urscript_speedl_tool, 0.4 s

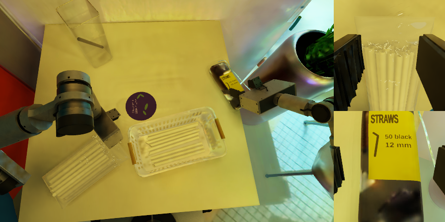R 309 664 321, -28 77 57, 90 0 44, 72. L -154 601 137, -5 100 -5, 65 -1 -76, 40. Camera 750, 4 94 32, 100 -5 0

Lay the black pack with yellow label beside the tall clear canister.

speedl(in_tool([-0.045, 0.005, 0.040, 0.02, 0.01, -0.04]), a=5) # right
rq_move(0) # right
speedl(in_tool([0.000, 0.000, 0.000, 0.00, 0.00, 0.00]), a=5) # left
rq_move(112) # left
